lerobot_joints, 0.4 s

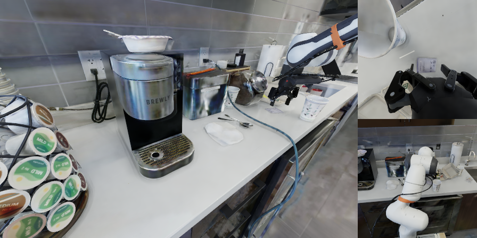R joints -29 35 8 -92 -6 127 7, 638 -269 42, -1 0 -100, 44 90 -1, 88. Camera 328 606 370, 73 -47 -50, -54 -84 1
{"j1.pos": -29.0, "j2.pos": 35.0, "j3.pos": 7.9, "j4.pos": -92.1, "j5.pos": -6.3, "j6.pos": 127.1, "j7.pos": 7.0, "grip.pos": 99}

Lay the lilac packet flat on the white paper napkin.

{"j1.pos": -28.2, "j2.pos": 39.1, "j3.pos": 7.2, "j4.pos": -89.5, "j5.pos": -6.2, "j6.pos": 129.5, "j7.pos": 8.3, "grip.pos": 100}
